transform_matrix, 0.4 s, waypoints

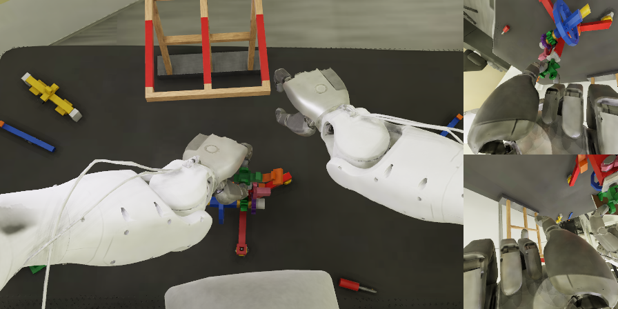R 548 -48 221, 32 31 -89, -94 1 -34, 30, tips -50 -71 197, -46 -108 197, -28 -73 100, -8 -77 94, 10 -85 84. L 401 22 211, 1 -26 -97, 100 1 0, 24, tips -48 77 193, -48 110 192, -28 77 99, -7 79 94, 11 85 83. Camera 170 35 1015, 32 1 -95, 2 -100 0
right matrix: 0.097 -0.941 0.325 0.548 -0.951 0.008 0.308 -0.048 -0.293 -0.339 -0.894 0.221; gripper: 0.030; thumb: -0.050 -0.071 0.197; index: -0.046 -0.108 0.197; middle: -0.028 -0.073 0.100; ring: -0.008 -0.077 0.094; little: 0.010 -0.085 0.084
left matrix: -0.012 1.000 0.006 0.401 0.967 0.013 -0.256 0.022 -0.256 0.003 -0.967 0.211; gripper: 0.024; thumb: -0.048 0.077 0.193; index: -0.048 0.110 0.192; middle: -0.028 0.077 0.099; ring: -0.007 0.079 0.094; little: 0.011 0.085 0.083

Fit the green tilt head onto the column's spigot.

right gripper: 0.032; index: -0.046 -0.107 0.197; middle: -0.028 -0.073 0.099
left matrix: -0.012 1.000 0.006 0.402 0.966 0.013 -0.257 0.022 -0.257 0.003 -0.966 0.209; gripper: 0.000; thumb: -0.048 0.076 0.193
